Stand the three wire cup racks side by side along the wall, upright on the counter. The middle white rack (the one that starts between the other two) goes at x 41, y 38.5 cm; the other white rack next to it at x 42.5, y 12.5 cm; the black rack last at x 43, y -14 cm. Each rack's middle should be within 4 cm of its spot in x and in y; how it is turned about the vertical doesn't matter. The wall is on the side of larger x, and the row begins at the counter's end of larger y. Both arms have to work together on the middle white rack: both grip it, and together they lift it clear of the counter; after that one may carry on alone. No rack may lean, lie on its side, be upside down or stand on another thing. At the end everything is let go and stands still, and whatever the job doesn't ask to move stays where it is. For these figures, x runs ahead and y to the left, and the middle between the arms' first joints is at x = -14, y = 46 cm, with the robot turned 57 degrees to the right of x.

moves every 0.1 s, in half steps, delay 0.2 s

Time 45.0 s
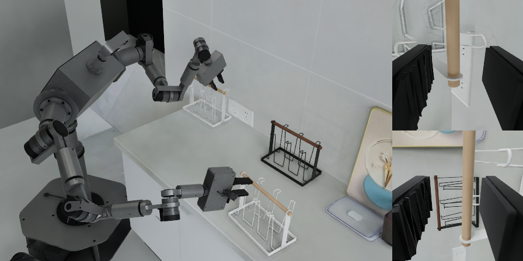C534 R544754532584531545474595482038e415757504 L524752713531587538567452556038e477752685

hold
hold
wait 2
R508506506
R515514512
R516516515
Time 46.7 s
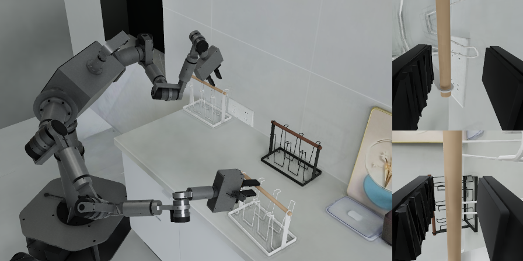C534 R554763540584530546475595483032e423761513 L523751715532588535566453558038e476750684

R522506513
R516504509
R506500504500500500493
R500500500500500500493
R500500500500500500486
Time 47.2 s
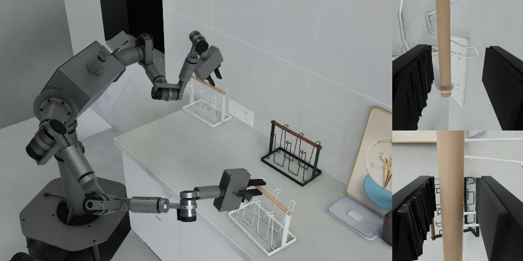C534 R558764543584530546475595483027e427761517 L523751715532588535566453558038e476750684

R500500500500500500486
R500500500500500500490
R500500500500500500491
R500500500500500500495
R500502500500500500495
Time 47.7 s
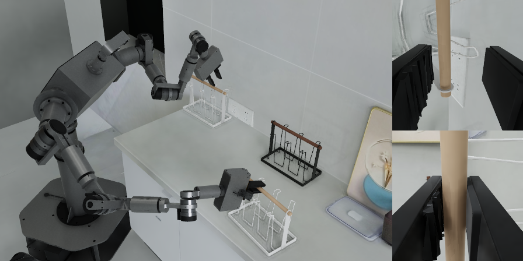C534 R558764543584530546475595483014e427761517 L523751715532588535566453558038e476750684

R500488500500500500494
R500476500
R500472500
R500470500
R500470500
